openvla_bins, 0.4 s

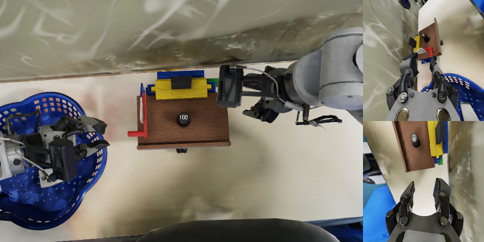R 134 -42 726, -42 12 90, 11 -98 19, 49. L -160 28 733, 89 -20 41, 4 93 37, 29. Camera 908, 0 -28 -96

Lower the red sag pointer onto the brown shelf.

128 128 128 128 128 128 107 128 127 128 128 128 128 61
